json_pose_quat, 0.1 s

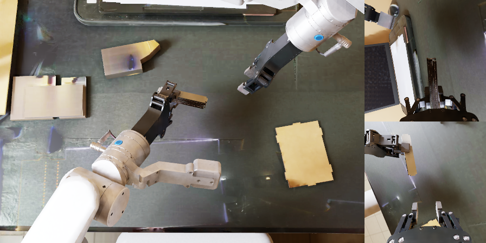R 424 -86 145, -16 44 -88, 88 -35 -33, 32. L 404 48 90, 74 -41 -53, -54 11 -83, 14. Camera 151 15 856, 27 2 -96, 1 -100 -2
{"right": {"position": [0.424, -0.086, 0.145], "rotation": [0.235, -0.820, -0.519, -0.051], "gripper": 0.032}, "left": {"position": [0.404, 0.048, 0.090], "rotation": [0.210, -0.505, 0.715, -0.434], "gripper": 0.014}}

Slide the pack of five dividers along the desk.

{"right": {"position": [0.427, -0.110, 0.151], "rotation": [0.223, -0.834, -0.495, -0.097]}, "left": {"position": [0.401, 0.078, 0.088], "rotation": [0.185, -0.533, 0.722, -0.400], "gripper": 0.000}}
